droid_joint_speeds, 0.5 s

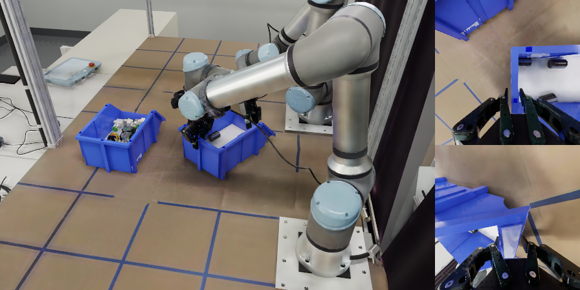R joints 63 -94 148 -109 -59 -14, 254 -198 39, -23 69 -69, -46 -70 -54, 57. L joints -113 -101 -112 -58 90 11, 421 52 119, 0 0 -100, -56 -83 0, 30. Camera 177 1078 901, 14 -79 -60, -98 -17 0

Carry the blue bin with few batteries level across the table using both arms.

[-0.01, -0.01, 0.00, 0.01, 0.00, -0.01, 0.98, 0.00, 0.00, 0.01, -0.01, 0.00, 0.00, 1.00]
